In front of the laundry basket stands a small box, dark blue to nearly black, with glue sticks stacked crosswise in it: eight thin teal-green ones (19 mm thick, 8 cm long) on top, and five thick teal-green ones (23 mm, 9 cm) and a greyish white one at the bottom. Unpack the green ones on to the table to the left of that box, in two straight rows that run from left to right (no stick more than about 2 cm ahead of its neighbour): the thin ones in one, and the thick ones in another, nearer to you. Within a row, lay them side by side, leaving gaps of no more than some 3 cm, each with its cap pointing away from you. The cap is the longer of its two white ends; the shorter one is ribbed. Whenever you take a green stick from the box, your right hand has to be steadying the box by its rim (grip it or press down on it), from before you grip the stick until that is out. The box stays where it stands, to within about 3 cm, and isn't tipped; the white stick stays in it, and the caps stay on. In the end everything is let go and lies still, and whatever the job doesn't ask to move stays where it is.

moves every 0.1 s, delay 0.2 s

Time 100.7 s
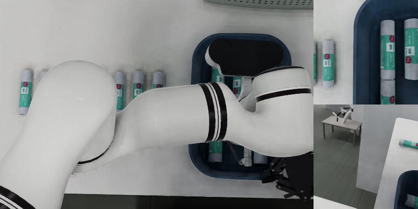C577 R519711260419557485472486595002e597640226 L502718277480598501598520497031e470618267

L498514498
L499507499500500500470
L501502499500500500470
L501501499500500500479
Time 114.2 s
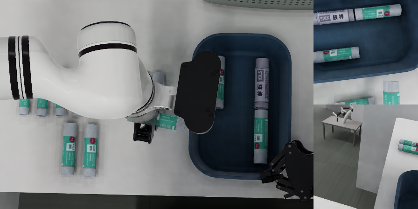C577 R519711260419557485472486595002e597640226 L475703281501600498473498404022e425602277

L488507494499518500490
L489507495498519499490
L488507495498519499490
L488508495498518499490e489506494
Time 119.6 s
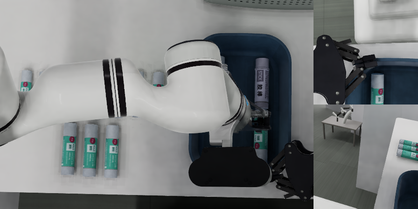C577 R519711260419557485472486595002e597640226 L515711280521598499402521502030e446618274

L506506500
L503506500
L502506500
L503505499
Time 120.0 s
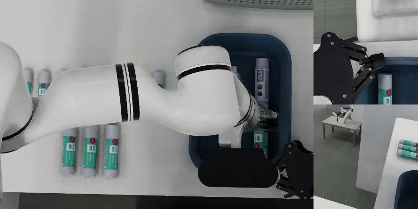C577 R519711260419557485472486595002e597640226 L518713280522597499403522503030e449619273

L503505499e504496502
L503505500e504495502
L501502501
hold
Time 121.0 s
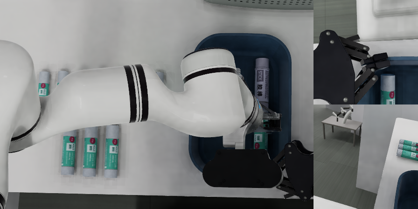C577 R519711260419557485472486595002e597640226 L519717281522597500403522503030e451620272

L504513498
L502506499500500500470
L500502500500500500470
L500501500500500500479
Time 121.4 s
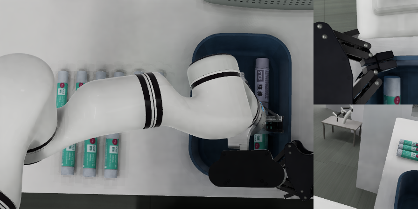C577 R519711260419557485472486595002e597640226 L521723280522597499403522503022e454622270

L500501500500500500479
L500500500500500500479
L500495500
L500489500
L500476501e495481511
L500466502e494476514
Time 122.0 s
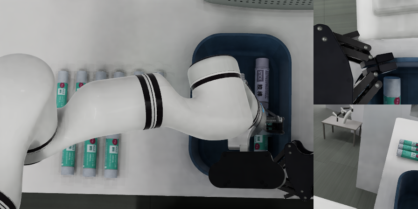C577 R519711260419557485472486595002e597640226 L521720280522597499403522503022e453620272

L499477503
L499493502
hold
hold
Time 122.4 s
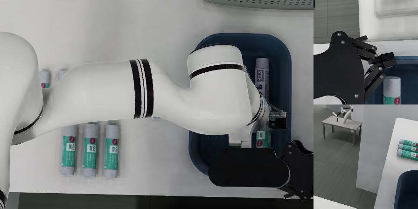C577 R519711260419557485472486595002e597640226 L521713280522597499403522503022e451615275

hold
L489492497
L477484495
L477487498499492501490
L483492500498485502490
L488493498497483501490
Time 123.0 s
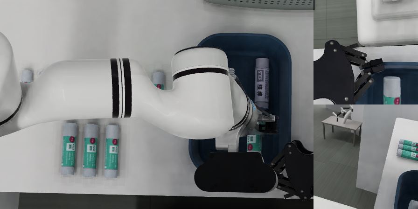C577 R519711260419557485472486595002e597640226 L514708279522598499402522498022e446614276

L488493499496482501490
L487493499496482501490
L487493498496481501490
L487494498496481502490
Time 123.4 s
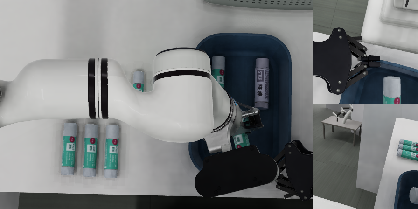C577 R519711260419557485472486595002e597640226 L509705277520598499407519467022e441613276

L487495498497481502490
L487495498497482501490e489507496
L487495498497482501490e489508495
L486496498497480502490
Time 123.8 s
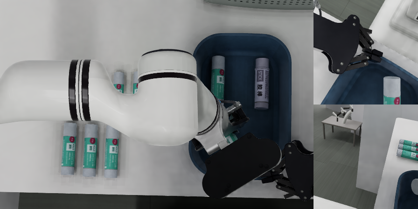C577 R519711260419557485472486595002e597640226 L504703276518598500418515445022e437614275

L487496497497481502490
L486497498497482501490
L486497498497481501490
L486498498497481502490
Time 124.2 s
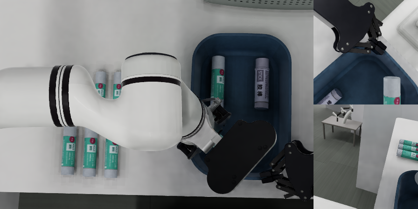C577 R519711260419557485472486595002e597640226 L499702275516599500437510423022e433616274

L487498498497481501490
L486498498498481501490
L485499498498481502490
L486500497497481502490e491511491
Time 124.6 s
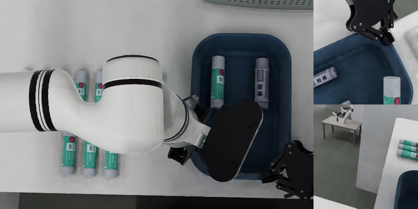C577 R519711260419557485472486595002e597640226 L493701274514599500462505408022e429618272

L486500497498481501490e490512490
L487500496498481501490
L486500497498481501490
L486501498498481501490
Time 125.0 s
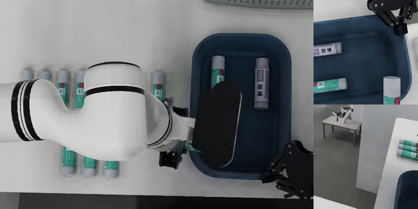C577 R519711260419557485472486595002e597640226 L487701272511599500493501400022e425621269

L485502497498481502490
L486502498498480502490
L486502498498481501490
L486503498498481501490
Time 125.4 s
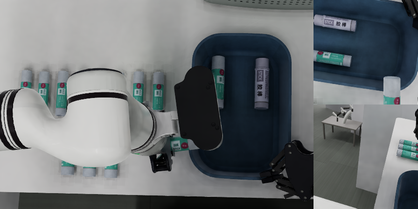C577 R519711260419557485472486595002e597640226 L482702271509600500519498402022e421624266

L486504497498480502490e494513486
L487505497499481501490e495514485
L488506496499481501490
L488507497498480501490
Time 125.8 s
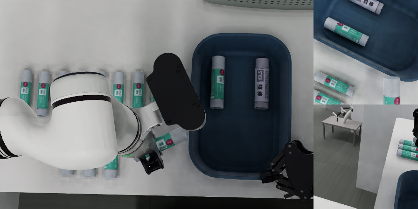C577 R519711260419557485472486595002e597640226 L476703270507600500546496411022e418627261

L489507497498481501490
L490508497499481502490
L490509498499480502490
L492511497499481501490
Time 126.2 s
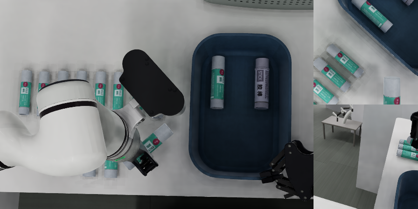C577 R519711260419557485472486595002e597640226 L471707269505600500572496431022e416632255

L491512498499481501490
L493512498499480501490
L494513498499480501490e505515483
L496513499499481501490e508516483
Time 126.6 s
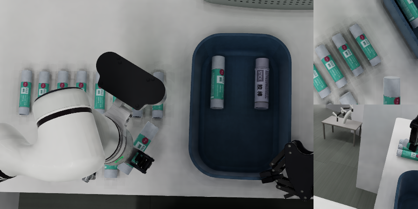C577 R519711260419557485472486595002e597640226 L467711268503600500588497452022e416635251

L496514498499480502490
L498514499500480502490
L498513499500481501490
L499508498500489500490
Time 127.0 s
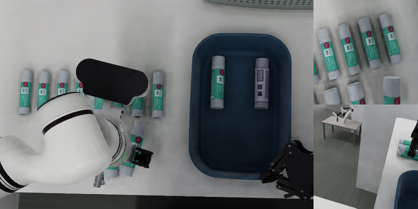C577 R519711260419557485472486595002e597640226 L466717268501600500598499483022e418640244

L500507499500493500490
L501508500500492501490
L500508500499493501490
L501506500500495500490
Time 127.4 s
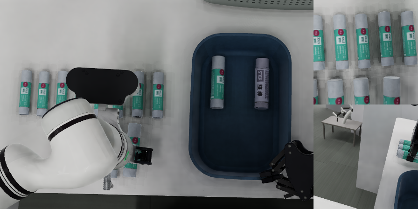C577 R519711260419557485472486595002e597640226 L465720268500600500600500494022e420642242

L500505501500497500490
L500506500
L500506500
L501504500e496497503
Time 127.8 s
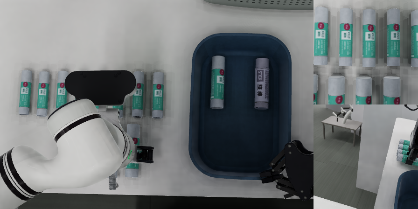C577 R519711260419557485472486595002e597640226 L465723268500600500600500499022e420643241

L501502500500500500514e496496505
L500501501500500500508
L499501500500500500506
hold
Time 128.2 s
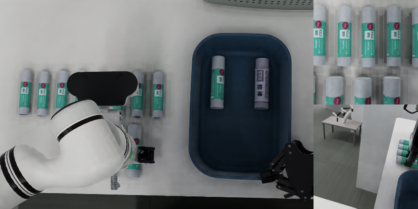C577 R519711260419557485472486595002e597640226 L466723268500600499600500499031e420643242

hold
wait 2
L500485500
L501470500
L513463512
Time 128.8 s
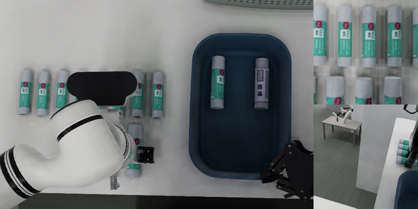C577 R519711260419557485472486595002e597640226 L466721267500600499600500499030e421642244

L525463521501500501500
L531470522503501501500
L527478518503502502500
L525484518504502503500
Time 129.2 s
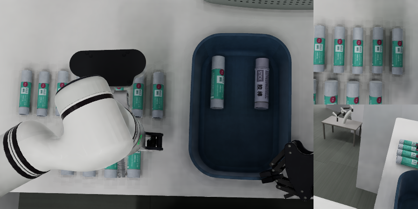C577 R519711260419557485472486595002e597640226 L475706275498600502600502499030e429638254

L526487520504502503500e525481528
L527492520504501503500e524479527
L527496522505502503500
L529501520505502503500
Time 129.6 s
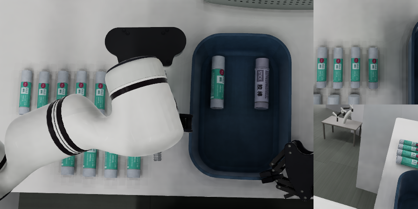C577 R519711260419557485472486595002e597640226 L483702282494600507600506499030e440634262

L528505520505502503500
L527509520505502503500e531483511
L525511518504501503500e530482510
L517506512503501502500
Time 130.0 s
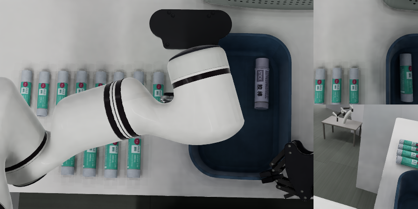C577 R519711260419557485472486595002e597640226 L494705290490599513599511497030e451629266

L513507508502501502500
L511511509
L512511509502501501500e515489503
L508506506e509488505
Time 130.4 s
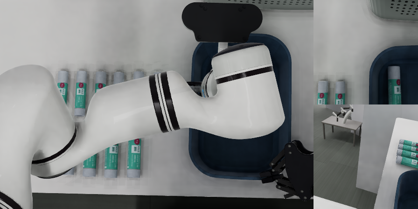C577 R519711260419557485472486595002e597640226 L500709295487598516599514497030e459624268

L504505505
L502507505
L503507503501500501500
L503506502e506493502
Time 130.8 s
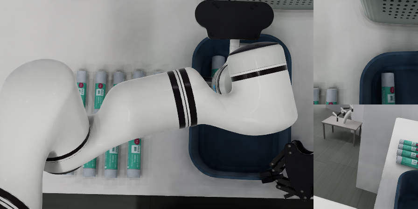C577 R519711260419557485472486595002e597640226 L502712297487597518599514497030e463621268

L502504501e504491504
L500503503
L500504503
L500505501
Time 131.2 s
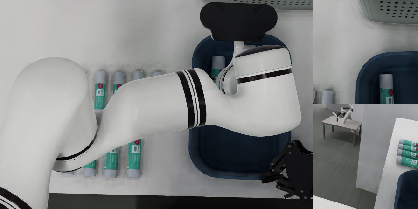C577 R519711260419557485472486595002e597640226 L503714298486597519599515497030e465620268

L501505500
L500503500e502494503
Le501494503
L500499502
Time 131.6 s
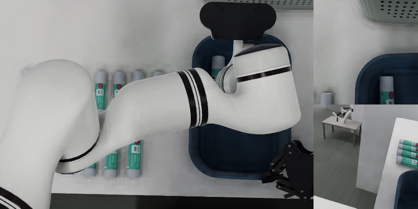C577 R519711260419557485472486595002e597640226 L503716298486597519599515497030e465620268

hold
hold
L500506501
L499512502
L498515501
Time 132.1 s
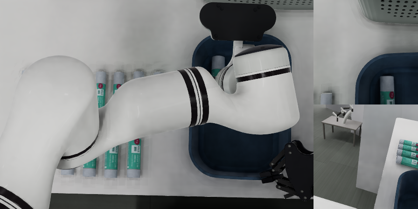C577 R519711260419557485472486595002e597640226 L503716298486597519599515497030e466619268

L498515502
L498512501
L499509500e504497500
L499505500500500500470e503496502
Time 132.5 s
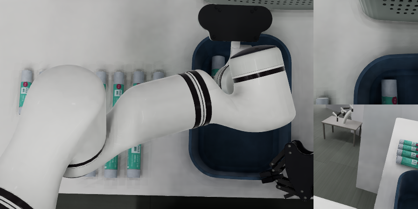C577 R519711260419557485472486595002e597640226 L502722299486597519599515497030e467621267

L500500501500500500470
L500500501500500500479
L500500500500500500479
L500500499500500500479
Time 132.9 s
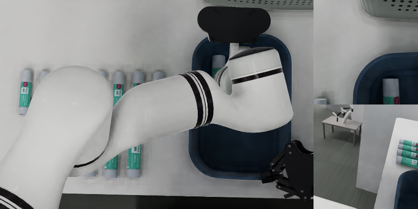C577 R519711260419557485472486595002e597640226 L502723300486597519599515497022e468620267

L500495499
L499489500
L499476501
L500466501
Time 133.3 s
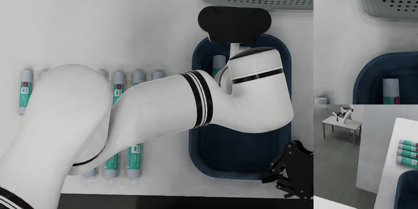C577 R519711260419557485472486595002e597640226 L502721299486597519599515497022e467619268

L499478502
L499493502
hold
hold
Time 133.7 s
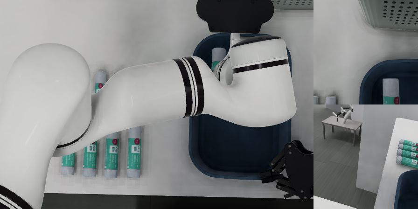C577 R519711260419557485472486595002e597640226 L502713300486597519599515497022e463615272

hold
L492492490
L484483480
L474479475
L472477474
L473482475500500499490
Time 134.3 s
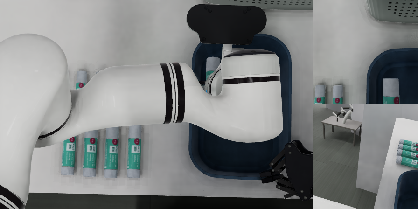C577 R519711260419557485472486595002e597640226 L496705291487597519599514497022e455614274

L476487477500500497490
L476496478500499497490
L477503477500499497490
L479513478500499496490
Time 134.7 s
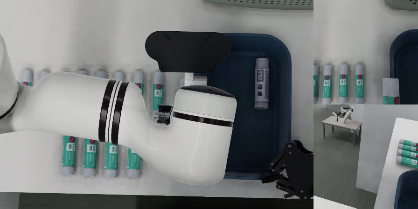C577 R519711260419557485472486595002e597640226 L488701282490598519599510497022e444614276

L481520480500499496490
L485526483500499496490
L489527486500500496490
L494517491
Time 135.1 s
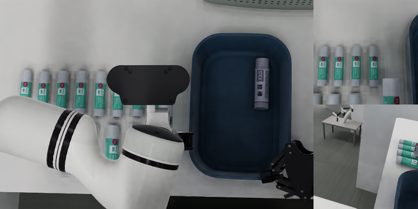C577 R519711260419557485472486595002e597640226 L480708274495598519600505498022e434618273

L495514493499499498490e487516486
L496516493e486518483
L494517491499499498490
L497511494
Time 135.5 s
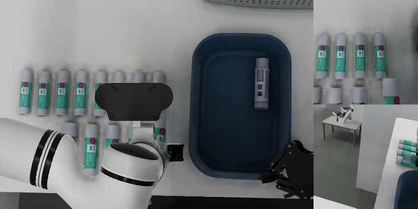C577 R519711260419557485472486595002e597640226 L477716270499598518600502499022e428624268

L497509497
L499509498e495512488
L499508497e494514486
L499507496
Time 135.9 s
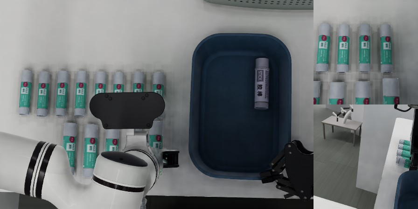C577 R519711260419557485472486595002e597640226 L476720269499598518600501498022e425628264

L499505498
L500505499
L501506499e497508490
L501506499e496510488
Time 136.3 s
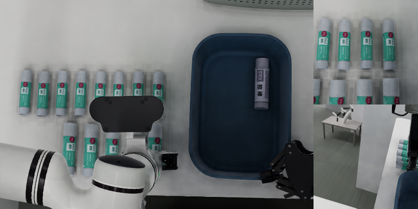C577 R519711260419557485472486595002e597640226 L475722269499598518600501499022e424631261

L500504498
L500502499500499499514
L500502500500500499509
L500501500500500500506
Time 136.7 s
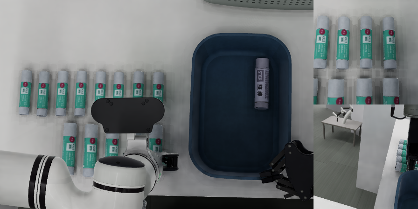C577 R519711260419557485472486595002e597640226 L475723269500598518600500499027e423633258

Le500504496
Le499504496
hold
hold
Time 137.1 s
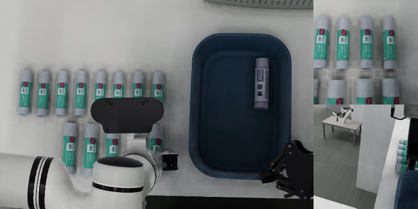C577 R519711260419557485472486595002e597640226 L475724269500598518600500499030e423633258

hold
R500500500500500500514 L501487500
R500500500500500500512 L500474500
R500499500500500500521 L500469508
R498496500500500501513 L498469515e498491508
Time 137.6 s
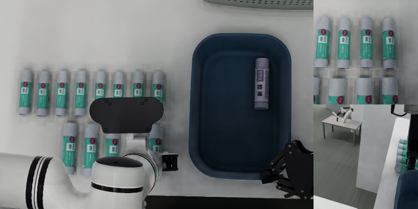C577 R520712260419557485472486595015e597640226 L476717269500598518600500499030e423632259

R498497500500500501508 L499468519e499491508
R499498499 L500481510
R500494499 L501484514
R500490498 L502479521
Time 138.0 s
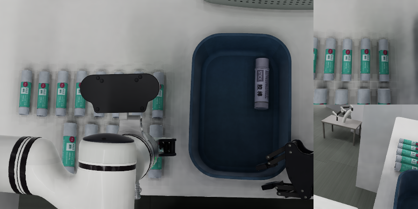C577 R520711260419557485472486595025e598639226 L476707275500598518600500499030e423628263

R501489499 L502475529
R501492500 L501484519
R505483499 L503480527
R510471498 L505471539
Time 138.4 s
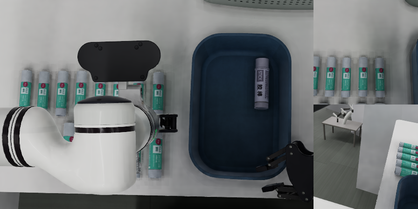C577 R520708260419557485472486595025e600638225 L477699283500598519600500499030e425623267

R511478499 L505474536e508486511
R508490500 L503486518e505495504
R504494500 L502493508
R503495501 L502494508
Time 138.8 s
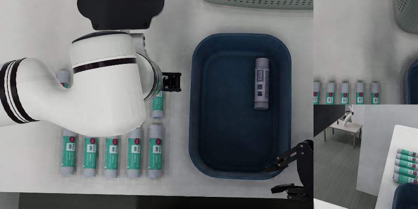C577 R523699259419557485472486595025e604635223 L479690295500598518600500499030e427617272

R503496500 L501495507
R502496500 L501496506
R502497500 L501496505
R502497501 L501496505
